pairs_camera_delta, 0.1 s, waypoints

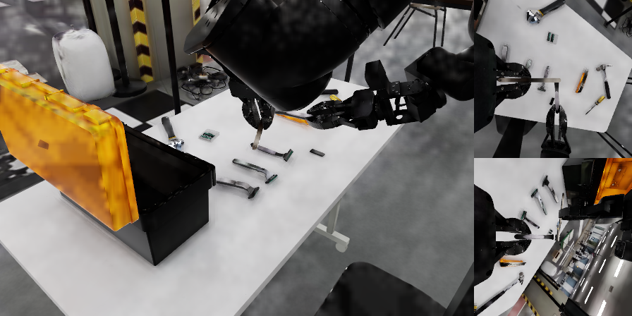R 190 -104 904, -83 7 56, 24 -85 47, 15. L 58 -84 837, 22 58 78, 94 8 -33, 12. Camera 544, 0 -82 -57

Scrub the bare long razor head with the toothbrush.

R: position x=+1 y=+0 z=+1 rotation rx=-0.5 ry=+0.0 rz=+0.2 grip=-15 | L: position x=-6 y=+5 z=-18 rotation rx=-0.1 ry=-0.1 rz=-0.3 grip=-4
